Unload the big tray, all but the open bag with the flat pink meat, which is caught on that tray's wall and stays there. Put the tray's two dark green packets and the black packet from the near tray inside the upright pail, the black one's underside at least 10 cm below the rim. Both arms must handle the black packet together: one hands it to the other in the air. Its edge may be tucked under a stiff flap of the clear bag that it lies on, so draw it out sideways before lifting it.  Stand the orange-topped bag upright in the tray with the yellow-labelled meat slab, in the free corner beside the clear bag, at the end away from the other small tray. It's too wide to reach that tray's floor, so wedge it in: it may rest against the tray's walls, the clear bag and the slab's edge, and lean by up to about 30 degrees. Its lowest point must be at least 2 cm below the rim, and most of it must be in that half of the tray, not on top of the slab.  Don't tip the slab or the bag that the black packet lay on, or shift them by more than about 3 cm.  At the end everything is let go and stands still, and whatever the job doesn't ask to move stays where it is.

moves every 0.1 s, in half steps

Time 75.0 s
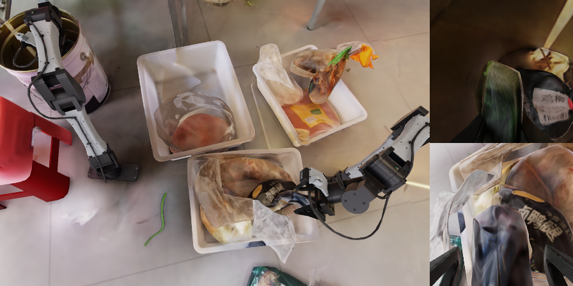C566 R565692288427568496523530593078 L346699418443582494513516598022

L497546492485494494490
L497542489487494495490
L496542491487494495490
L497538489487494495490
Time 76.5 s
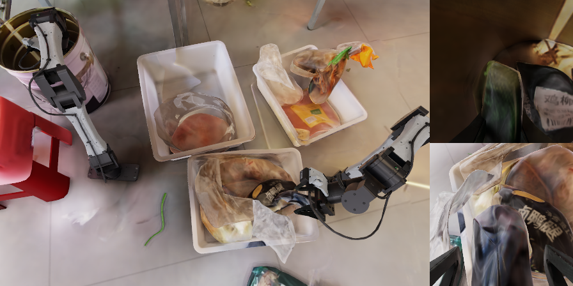C566 R565692288427568496523530593078 L346706419446584489512521597022

L496506491493498501490
L496504491
L496502491
L497498492
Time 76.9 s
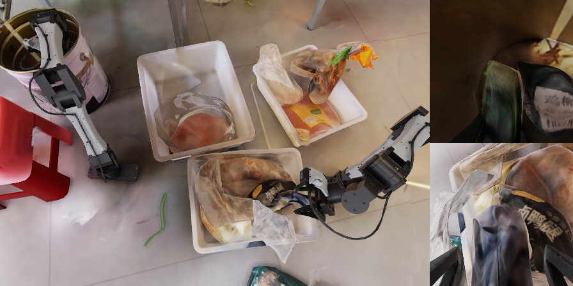C566 R565692288427568496523530593078 L346707419447584487511522597022

L497498494
L497498494
L496496495
L496494498
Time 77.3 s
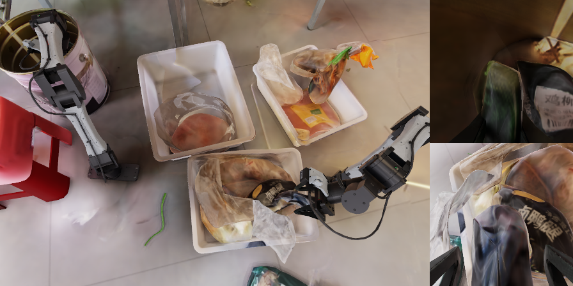C566 R565692288427568496523530593078 L346708418447584485511524596022

L497494501
L497494501
L497494501
L497494501
L497496501
L497496501
L499496502
L499496502
R500500500500500500460 L499502502
R500500500500500500460 L499508502
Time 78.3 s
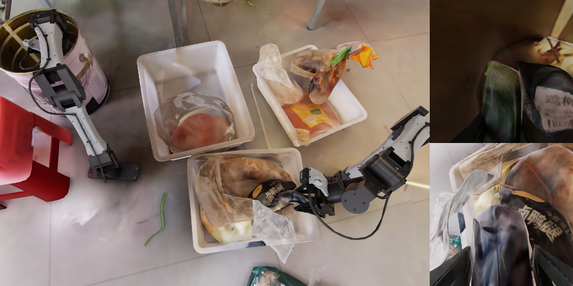C566 R565692288427568496523530593052 L346708418447583485511524596022

R500500500500500500460 L500512500
R500500500500500500460 L500510500502500501534
R500500500500500500460 L503506499503500499534
R500500500500500500460 L507506504506498497525
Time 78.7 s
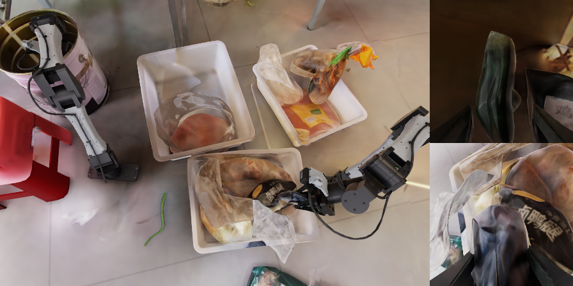C566 R565692288427568496523530592043 L342708415442579481510530595054

R500500500500500500460 L524508515512500490500
L530512520514500487500
L532514521516500483500
L533512519514502482500
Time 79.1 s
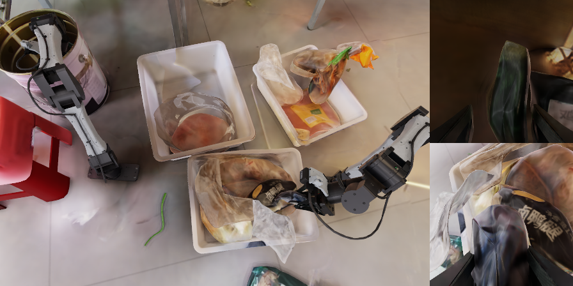C566 R565692288427568496523530592043 L342708415442579480509531595054

L531512519513500484500
L526508516513500489500
L520502513511500492500
L514500507507500495500
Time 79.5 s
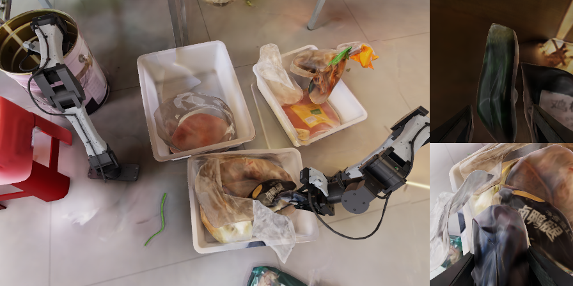C566 R565692288427568496523530592043 L344709416446582484511526596054

L505498503
hold
hold
hold
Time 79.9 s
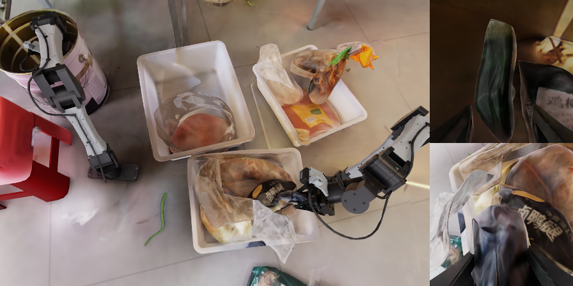C566 R565692288427568496523530592043 L345709417447583485511525596054

hold
R510490516 L512472502507500504500
R516480533 L526446507514500507500
R516482533 L526442507515500510500
R521470545 L523424512523502512500
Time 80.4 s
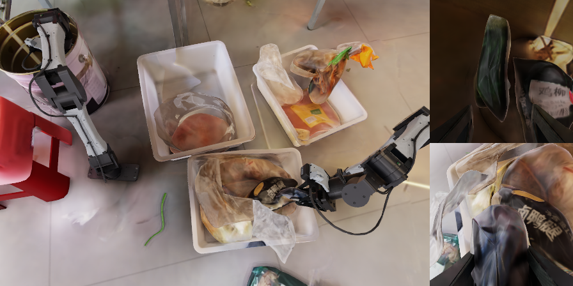C566 R567692291428569495524531592043 L349705418445583490512519597054

R526462554 L516412513527504514500
R524456553 L513412514524506515500
R532438564503498506490 L510398515525518513500
R541428578508498506490 L507392517524530510500
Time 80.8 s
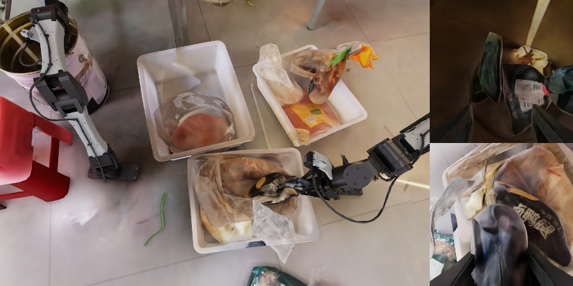C566 R570688299429570495527534590042 L352692420441580504516506599054

R541414576509496509490 L513388514520542506500
R536408564511492510490 L524390510516550504500
R524388535511488510490 L541404499511556501500
R516362517510490515490 L555416495506558501500
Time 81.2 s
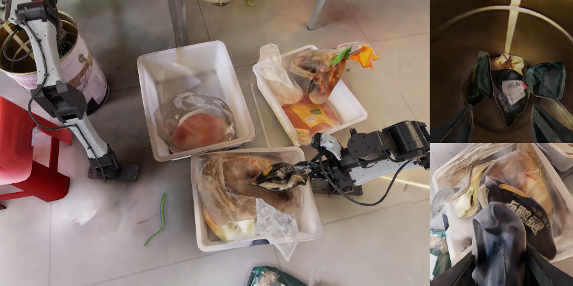C566 R576679309434575497530530591041 L356676420443578525536496593054

R478360511512490524490 L564430491504558500500
R445378510508490527490 L565442489504554502500
R439416513509492518490 L558456488502546501500
R430440513510488516490 L559468486502544501500
